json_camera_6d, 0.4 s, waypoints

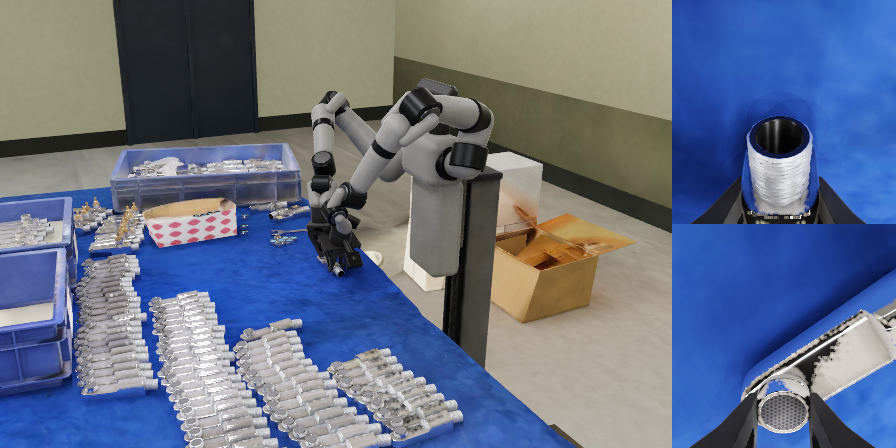R -38 79 1963, 4 97 24, -20 24 -95, 22. L -2 117 1888, -13 81 57, -91 12 -39, 28. Camera 780, 0 -94 -34
{"right": {"position": [-0.038, 0.079, 1.963], "rotation": [0.980, 0.014, -0.200, -0.198, 0.243, -0.950], "gripper": 0.022}, "left": {"position": [-0.002, 0.117, 1.888], "rotation": [0.383, 0.571, -0.726, -0.915, 0.123, -0.385], "gripper": 0.028}}

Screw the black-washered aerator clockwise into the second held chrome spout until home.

{"right": {"position": [-0.036, 0.081, 1.965], "rotation": [0.980, 0.009, -0.199, -0.195, 0.246, -0.949], "gripper": 0.037}, "left": {"position": [-0.002, 0.117, 1.888], "rotation": [0.383, 0.571, -0.726, -0.915, 0.123, -0.385], "gripper": 0.016}}
